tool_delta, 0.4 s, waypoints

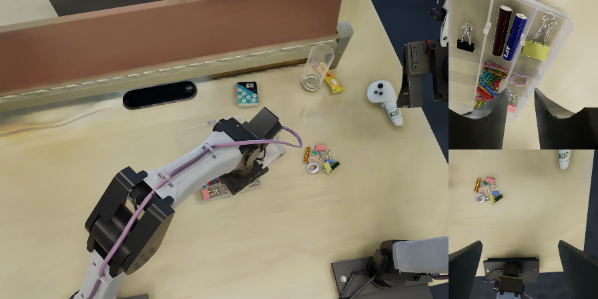R 355 551 328, -6 90 44, 99 0 13, 87. L 13 834 252, 8 100 5, 58 -1 -81, 29. Camera 868, 0 92 38, 100 0 0

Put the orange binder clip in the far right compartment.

R500500500500500500500 L483479470498504518499
